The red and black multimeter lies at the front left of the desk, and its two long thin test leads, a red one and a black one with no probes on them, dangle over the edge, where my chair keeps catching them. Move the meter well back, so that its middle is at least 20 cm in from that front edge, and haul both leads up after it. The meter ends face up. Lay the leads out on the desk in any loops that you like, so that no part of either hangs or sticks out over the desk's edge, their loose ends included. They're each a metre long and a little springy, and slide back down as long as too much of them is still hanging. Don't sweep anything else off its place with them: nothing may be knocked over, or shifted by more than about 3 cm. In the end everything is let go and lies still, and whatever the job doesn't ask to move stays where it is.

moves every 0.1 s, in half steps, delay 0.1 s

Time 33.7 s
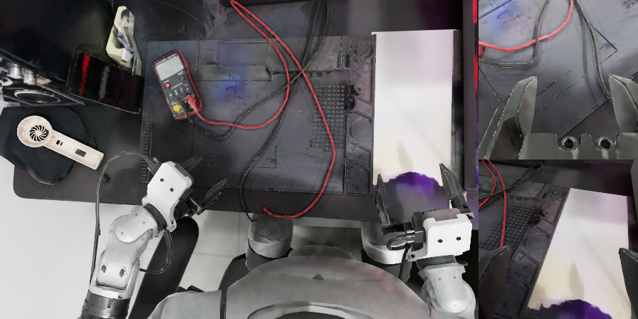C577 R539648257486525596599498515084e549624170 L462657262553561559576497435053e428619192

L564598476464476524494
L544600462471494514500
L517574470485502509500
L507542492498502506500
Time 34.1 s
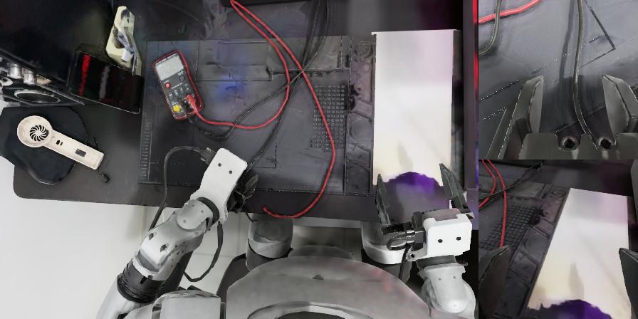C577 R539648257486525596599498515084e549624170 L472671260536577553584497447046e430630202

L510522497
L509518499
L510512497
L506510496
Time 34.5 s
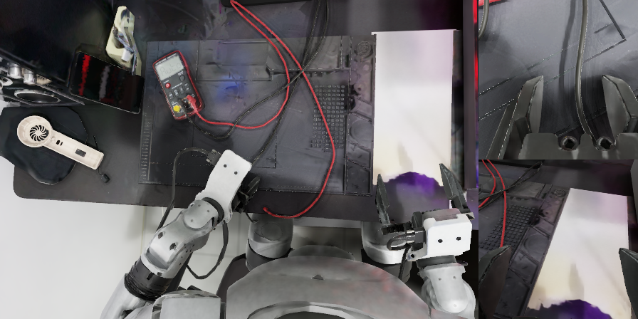C577 R539648257486525596599498515084e549624170 L472675261535577554585499447046e431631202

L506510491
L506510491
L506510491
L506510491
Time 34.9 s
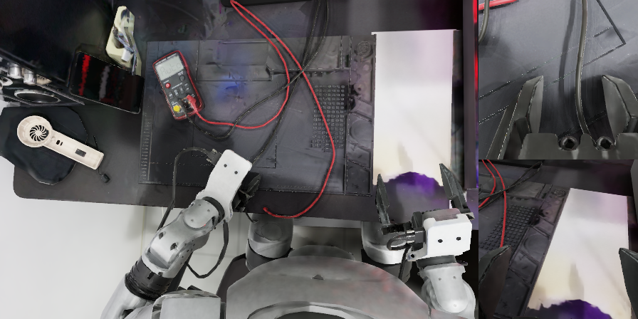C577 R539648257486525596599498515084e549624170 L473675261536576555585499447045e431631202

L502510490
L501508492
L501506492
L500506494
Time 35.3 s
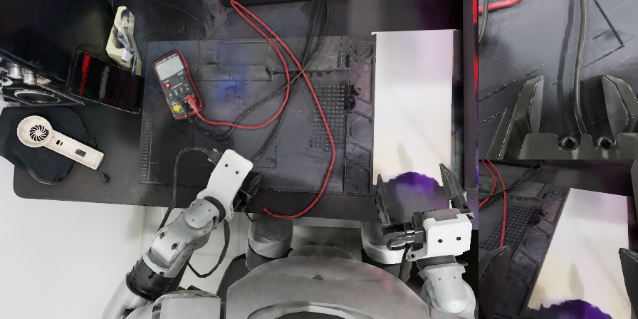C577 R539648257486525596599498515084e549624170 L473675261536576555584499446045e432631202

L500506494
L500506494
L500506494
L501506492
L501508492
L501506492
L500506494
L500508494496500500460
L501508492496500500460
L499508493497500503468
L491510494496498505487
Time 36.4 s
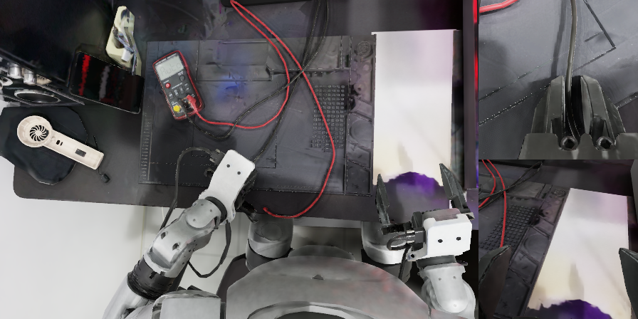C577 R539648257486525596599498515084e549624170 L475675261538575554584497445008e432632202

L491510496498498506500
L491508496
L491508496
L491508496
L491508496
L491508496
L492488499
L493470501498500504497
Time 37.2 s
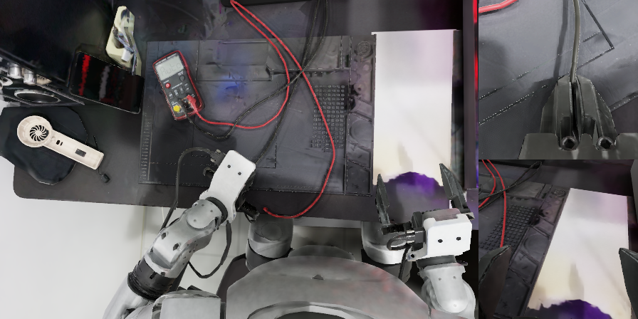C577 R539648257486525596599498515084e549624170 L474675261537575554584498445004e431631202

L492438503500508500497e475470518
L498408510507516492497e464452520
L501390518513520488497
L504386521515520484497
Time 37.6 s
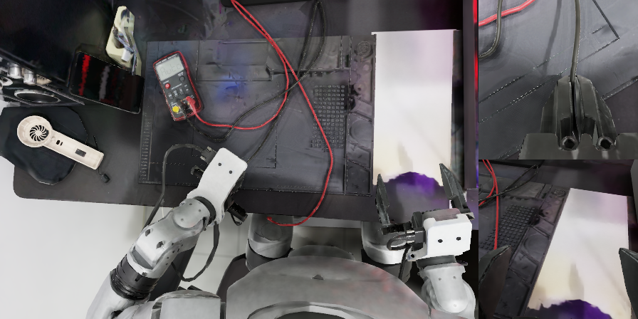C577 R539648257486525596599498515084e549624170 L470667260536578550581500442004e428626204

L489392528514530486497
L472398538514538486497
L444416559514550486497
L423432577517558490497
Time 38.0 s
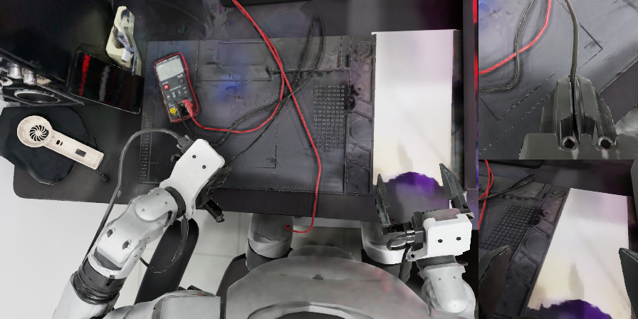C577 R539648257486525596599498515084e549624170 L467653262551575543569494428004e423616207

L413456581516566493497
L415476571511570494497
L438524552502552501497
L463562537497534507496
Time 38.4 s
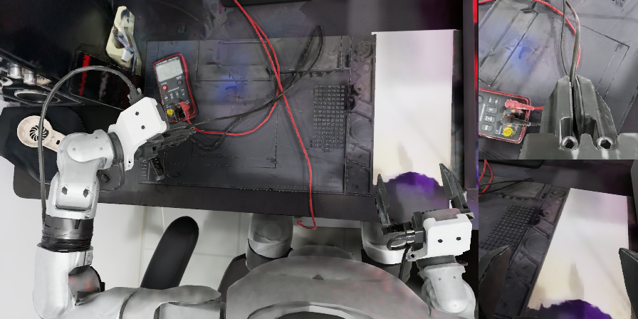C577 R539648257486525596599498515084e549624170 L454644278569567528538499408004e422611219

L495586517494520510496
L510576523501514509496
L520568525503512508496
L524564531506512507496
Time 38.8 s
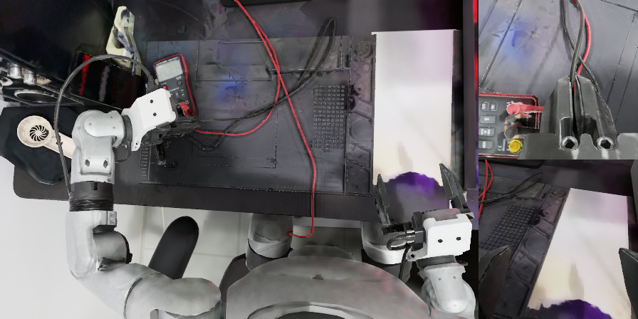C577 R539648257486525596599498515084e549624170 L454659281569570516527494404004e427620230

L510536523506508507496
L500508515507504505496
L498488510508504501496
L502484512509504499497
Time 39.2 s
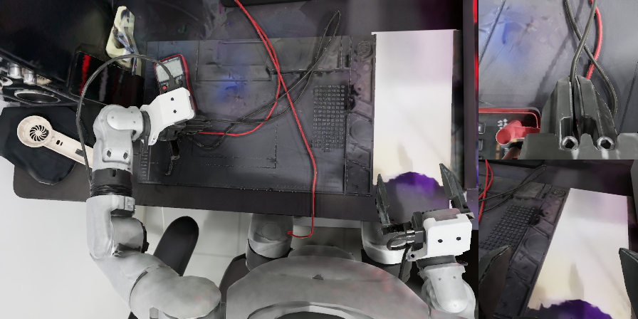C577 R539648257486525596599498515084e549624170 L456667283567573512524494403004e431624234

L502482512509504499497
L502482512509502499497
L503484510507502499497
L503486510507502499496
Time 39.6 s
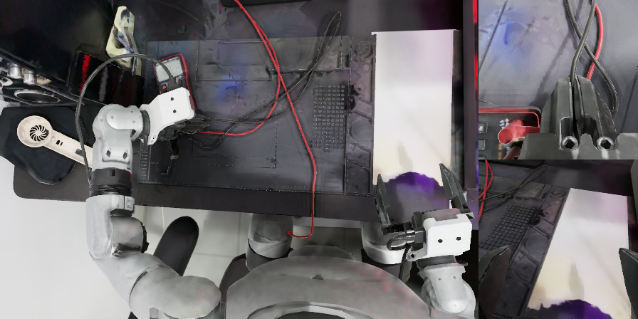C577 R539648257486525596599498515084e549624170 L456667284567573513524495403004e431623234

L501490507
L501494503
hold
hold
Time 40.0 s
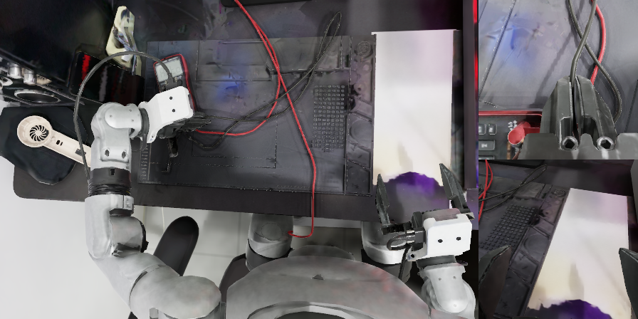C577 R539648257486525596599498515084e549624170 L456665285567573514523498403004e431623234

hold
hold
hold
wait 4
L486476507500492500497
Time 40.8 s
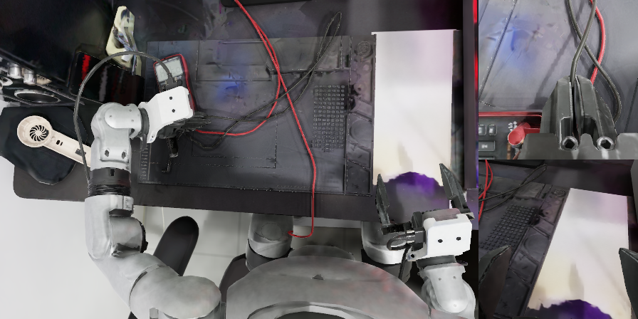C577 R539648257486525596599498515084e549624170 L456665285568572514523498403004e431623234

L473452513499484502497
L460440525498474504497
L459444531499472502497
L449466542497468503497
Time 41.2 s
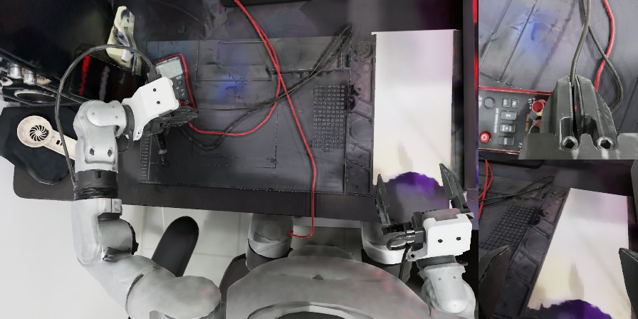C577 R539648257486525596599498515084e549624170 L451658287564574521533498406004e429619234

L439486549495464507497
L434512551492460510497
L433532544489460511497
L451546530490470509497
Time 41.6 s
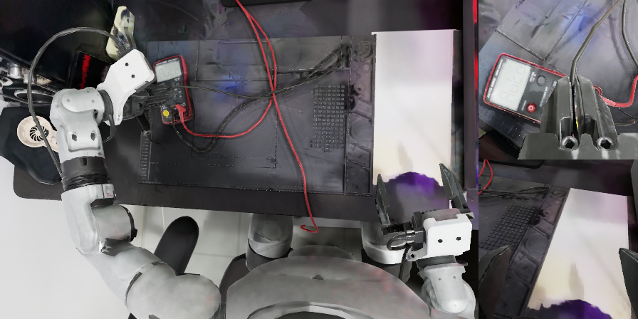C577 R539648257486525596599498515084e549624170 L442654297557575533552498415004e431616239

L463554517492482510497
L477558508494490509497
L488560504495492507497
L493544497495496507497
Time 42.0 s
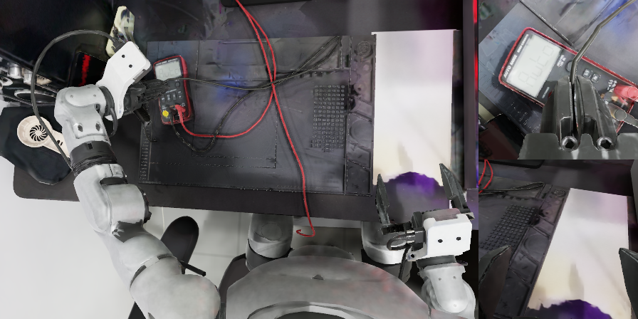C577 R539648257486525596599498515084e549624170 L437662301551577538563498422004e435616245

L491524494495500507497
L495510496496502505497
L500508496496504505497
L500508494496504505497
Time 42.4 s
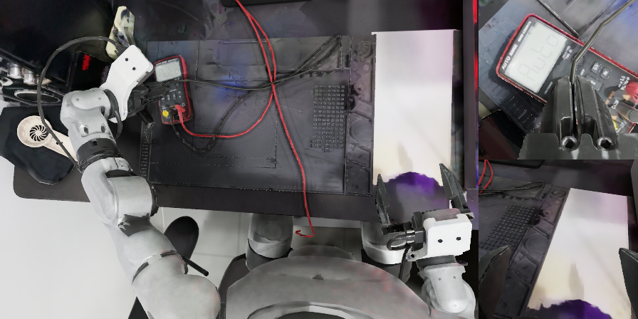C577 R539648257486525596599498515084e549624170 L435665301549578540565498424004e438616247

L502508494496504505497
L503504497
L501504498
hold
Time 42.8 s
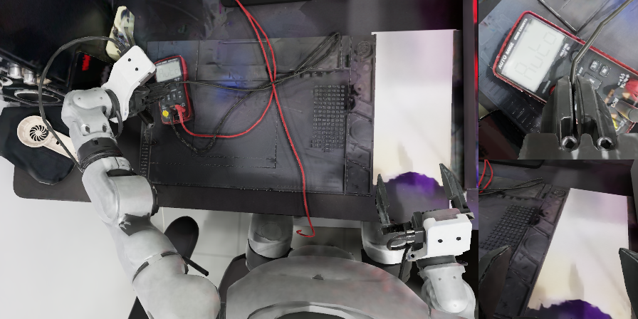C577 R539648257486525596599498515084e549624170 L436665301548579538563498423004e438616248

hold
hold
hold
hold
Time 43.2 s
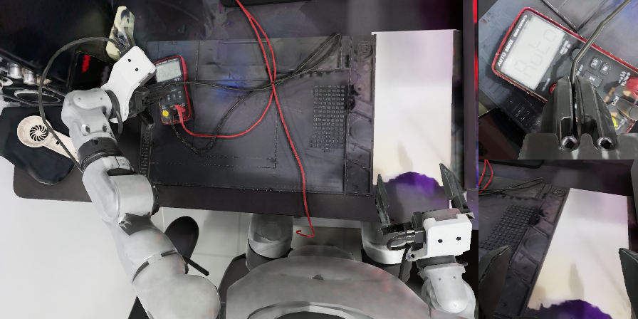C577 R539648257486525596599498515084e549624170 L435666301548580538564498423004e438616248

hold
hold
hold
L500500500500500500517
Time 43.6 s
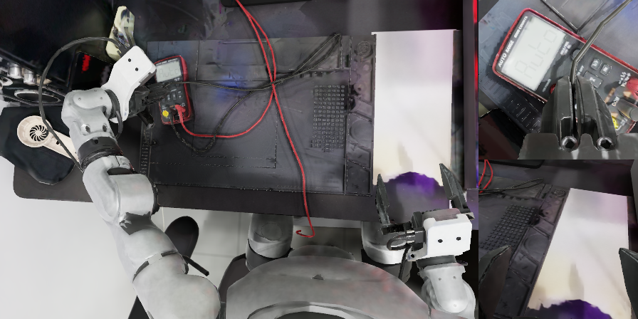C577 R539648257486525596599498515084e549624170 L435666301548579538564498423004e439616248

L500500500500500500517
L500500500500500500512
hold
hold
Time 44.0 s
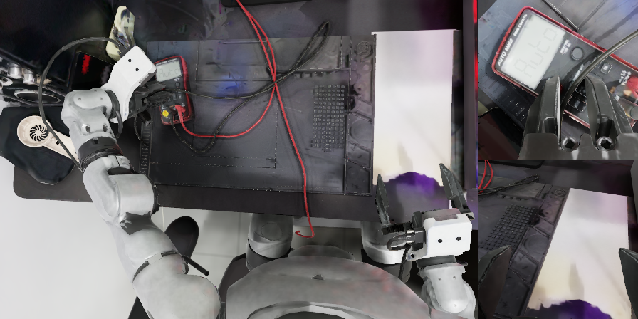C577 R539648257486525596599498515084e549624170 L435666301547580537564498423019e439616248

hold
hold
L502470501501500498500
L502442501503500497500
L517416496507498492500
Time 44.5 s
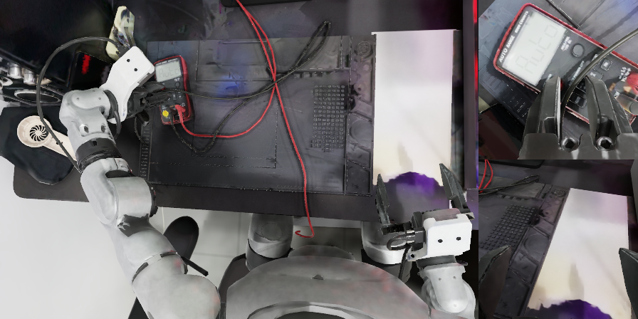C577 R539648257486525596599498515084e549624170 L434664300546581537564498423019e437616246

L535412493509496489500
L563428472512490487505
L589446456514486486505
L609452445517484485506
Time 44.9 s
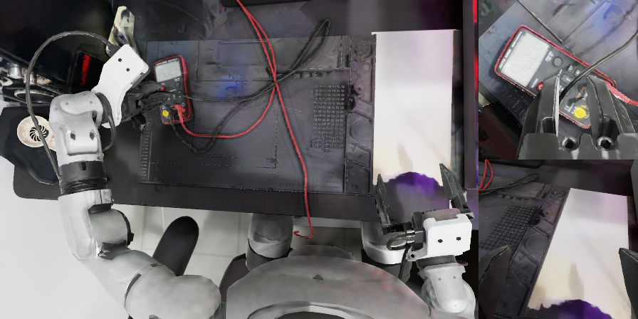C577 R539648257486525596599498515084e549624170 L440655295548578540567497426022e428616234

L611450446517482485500
L604456445517482490506
L599466443516482493500
L596486440510480497509
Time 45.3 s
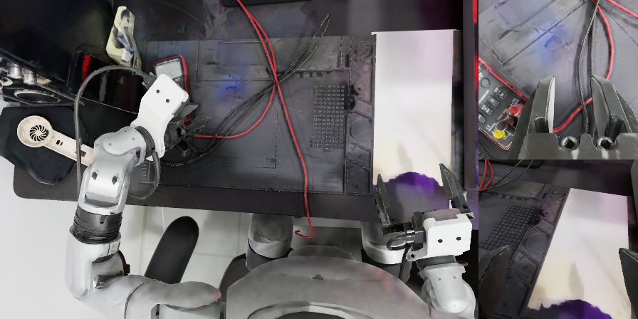C577 R539648257486525596599498515084e549624170 L460651284550572549574496432029e426622222

L590500437503480503507e568594514
L587522430497482507510
L584534426493484512507
L585538424492486510510
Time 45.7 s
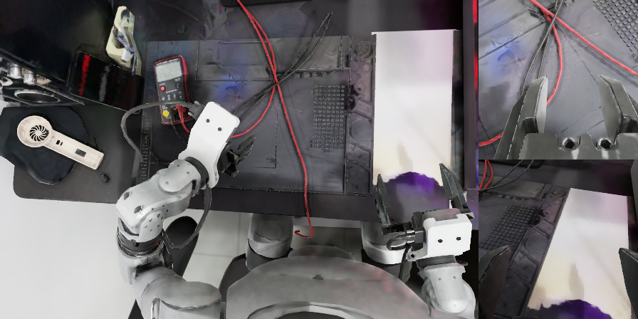C577 R539648257486525596599498515084e549624170 L477651275543569559582498442040e436636223

L599540421488486504507e523518496
L568528445491490501500e518514499
L532516468494496500500
L505506487
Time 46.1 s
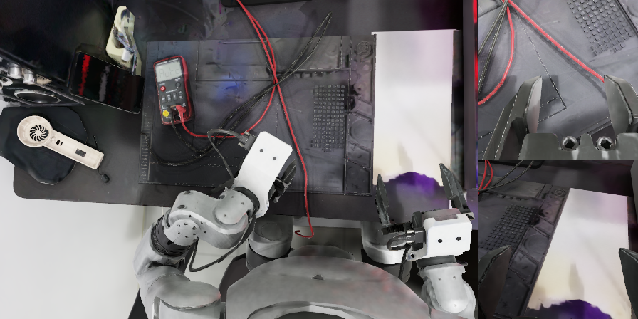C577 R539648257486525596599498515084e549624170 L490656266536572559585500448048e440639224

L500502494
L500502496
L500502496
hold
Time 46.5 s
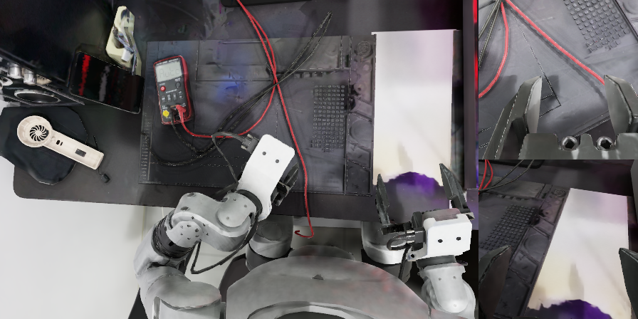C577 R539648257486525596599498515084e549624170 L491657265536573558585499448048e440640223

hold
hold
hold
hold
L521526511489484506512
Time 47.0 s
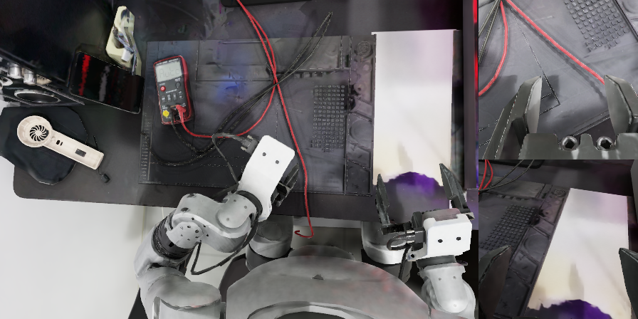C577 R539648257486525596599498515084e549624170 L491657264536573558585499448048e442640224

L540550523477468510512
L544572520472468510511
L526580511475476514505e541512517
L508574507488486513500e512506498
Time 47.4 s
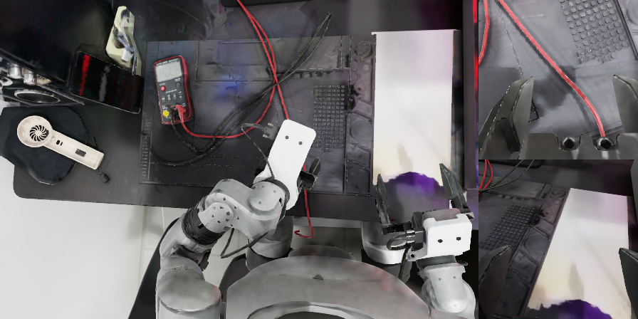C577 R539648257486525596599498515084e549624170 L498664267525580555592497462063e450644228

L503568503495496507500
L499542502
L498518504
L501504503
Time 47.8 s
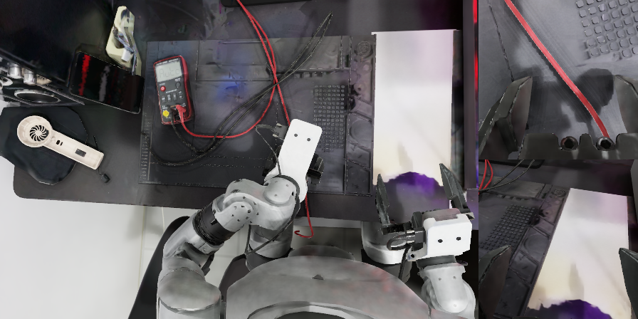C577 R539648257486525596599498515084e549624170 L498674268520583552594499466064e451645227

hold
hold
hold
hold
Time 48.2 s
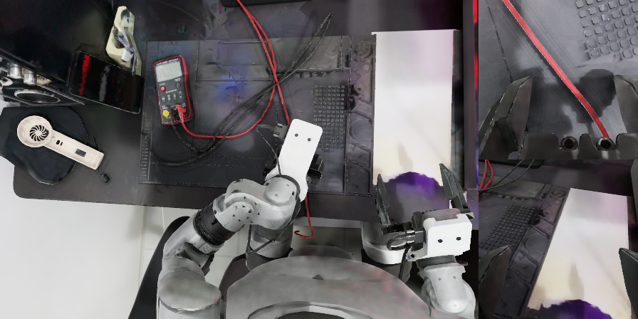C577 R539648257486525596599498515084e549624170 L498674268520583552594500465064e451645227

hold
L499502502500500500460
L499506502500500500460
L500506500500500500460
L500502500500498500469
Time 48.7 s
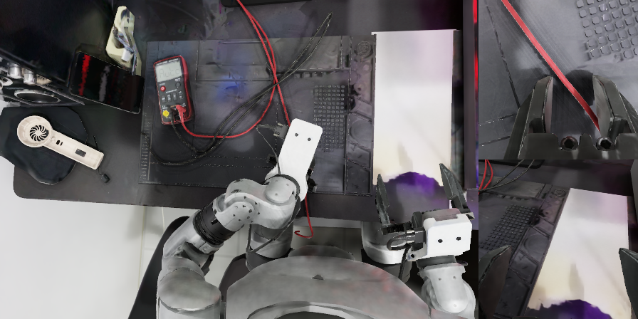C577 R539648257486525596599498515084e549624170 L498675268520583552594499465025e451645227

L498502499500498500481
L499504497
L499502497
hold
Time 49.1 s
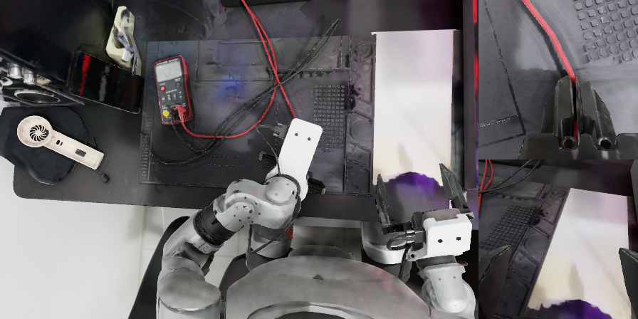C577 R539648257486525596599498515084e549624170 L498675268521582553594499466003e451645227

hold
L499502497
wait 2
L499480502501502503498
L498458504
L492428514508512507498
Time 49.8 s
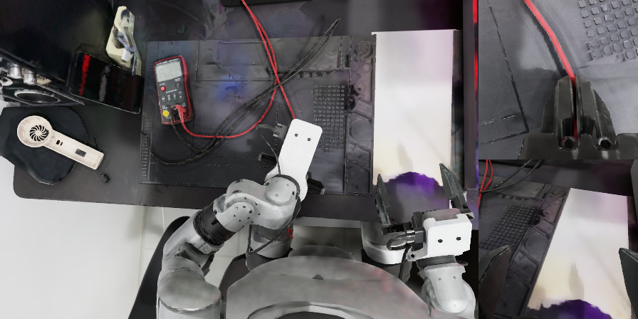C577 R539648257486525596599498515084e549624170 L497674268518583553594501466003e450644228

L487408523513522512498
L469412528518534518498
L451430525517538522498
L443454524518550520498
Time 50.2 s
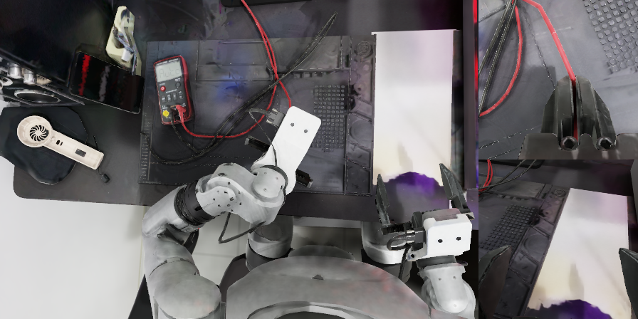C577 R539648257486525596599498515084e549624170 L492660274517579559587516454003e444634238

L429466532521556522498
L422478537527562524498
L414472553536564528498
L416482552536550523498
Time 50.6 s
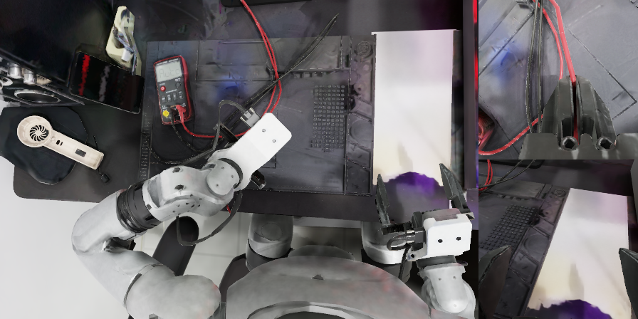C577 R539648257486525596599498515084e549624170 L478658276526578557564530430003e429616235

L428492544532540517498
L446516526521528511498
L450526516519518508498
L453536509516512509498
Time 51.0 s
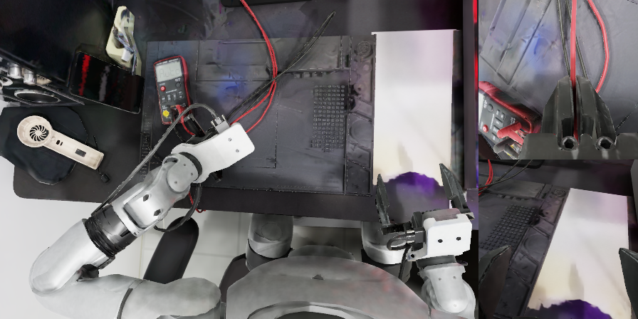C577 R539648257486525596599498515084e549624170 L464662280530574560546544423003e423608224

L448540505513510510498
L466522510512508507498
L485504511509506504498
L498490514506504500498
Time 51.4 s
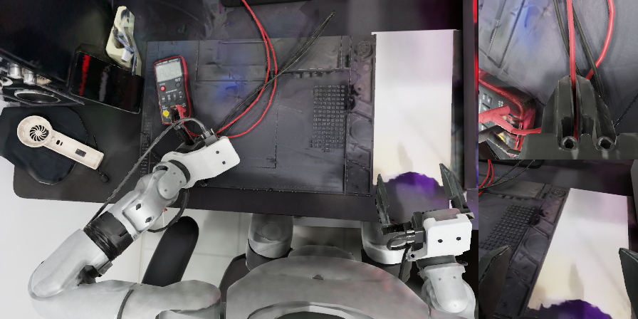C577 R539648257486525596599498515084e549624170 L457669279530573561540549423003e422608221

L499488513
L499488513
L499486513506500500498
L498488510
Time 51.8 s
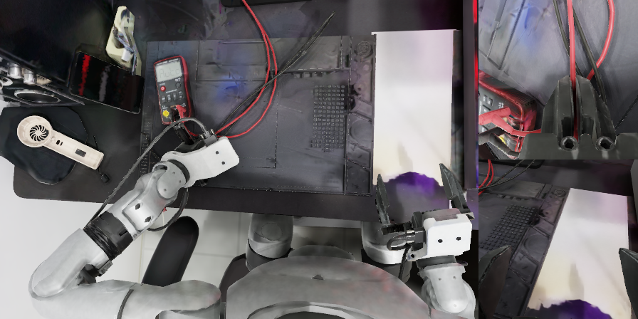C577 R539648257486525596599498515084e549624170 L457669279531573561539549422003e422608221

L499490508
L500492506
L500496504
hold
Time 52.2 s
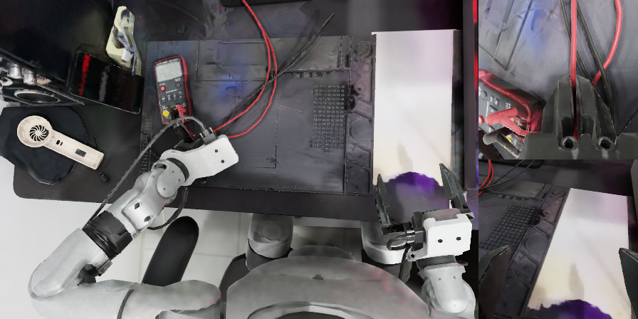C577 R539648257486525596599498515084e549624170 L457668280530572563540551423003e422608221

hold
hold
hold
L509468506491494490498
L516438509482486482498
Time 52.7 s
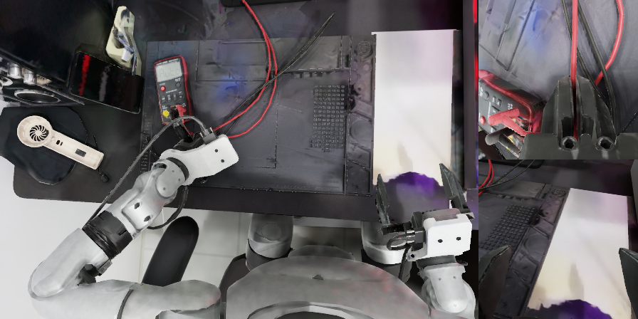C577 R539648257486525596599498515084e549624170 L457667281530571563540551424003e422607222

L524420510471480475498
L531420508468480472498
L547432506468472468498
L556444505468464463498
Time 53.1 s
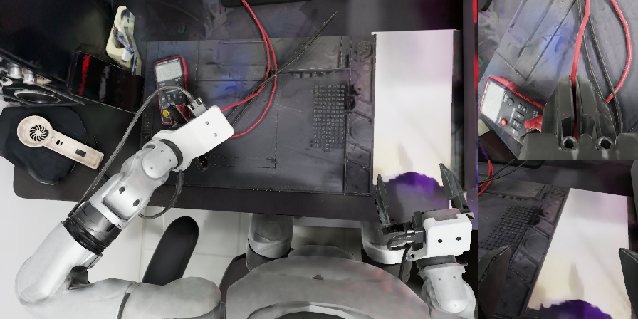C577 R539648257486525596599498515084e549624170 L461653285534574558553536423003e423603225

L578468506470456457498
L587484505471448454498
L597498507472444452498
L597498511474444453498e559584561
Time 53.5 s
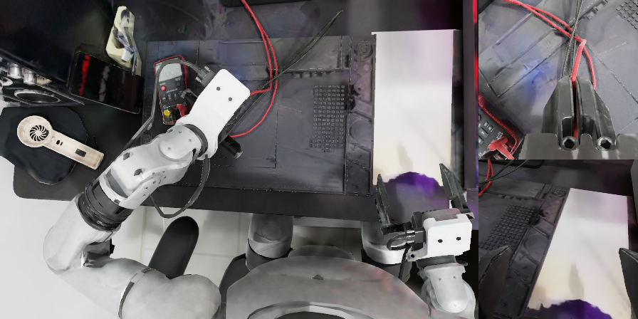C577 R539648257486525596599498515084e549624170 L477646287538573557577510437003e427611234

L596504518479442455498e586612548
L599506521486440455498
L594510529492436460498
L590516534496434466498
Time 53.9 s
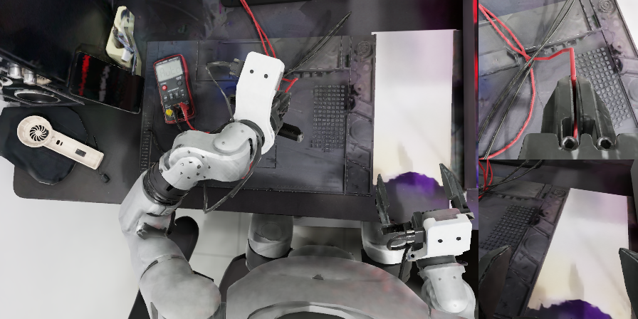C577 R539648257486525596599498515084e549624170 L496647290537568563592480467003e443630242

L592534533499436470498
L588542534501434470498
L567554527503448477498
L550562520505464487498
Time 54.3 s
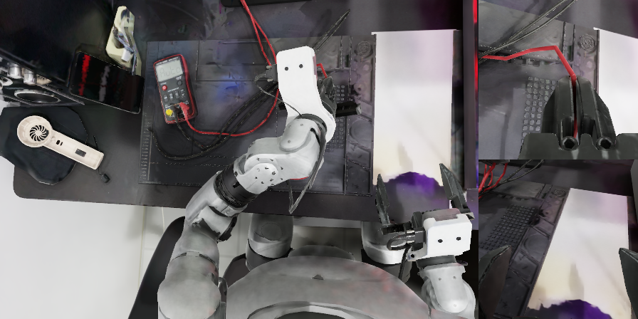C577 R539648257486525596599498515084e549624170 L513652296524564573592460504003e463640242

L530570512507478494498
L526572506506486496498
L523570501506490496498
Re500500500 L520544499e524506484
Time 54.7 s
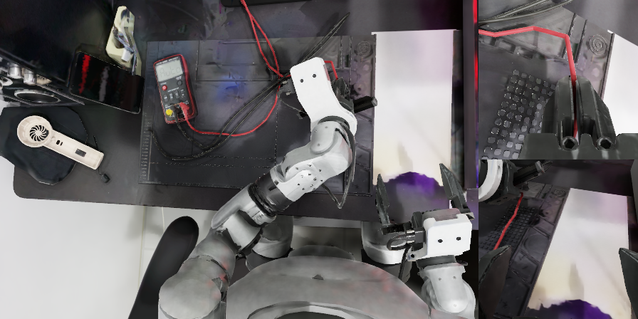C577 R539648257486525596599498515084e549624170 L516665299514562577587455519003e472643237

Re500500500 L514518497e510500496
L519524497503502497498
L524522495
L519514495
